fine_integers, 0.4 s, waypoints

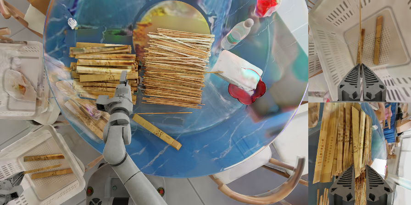R 836 -51 121, 70 3 -71, 71 3 70, 42. L 316 579 -164, 33 7 -94, -92 -19 -33, 4. Camera 667 -175 1007, 6 -1 -100, 1 -100 1
83629,-5050,12107,17276,18039,7395,4235,31640,57879,-16396,-22195,18060,-3069,396

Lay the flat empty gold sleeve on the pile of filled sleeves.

83614,-4997,12142,17267,18056,7405,4430,31796,59278,-25056,-22507,18770,-2471,69
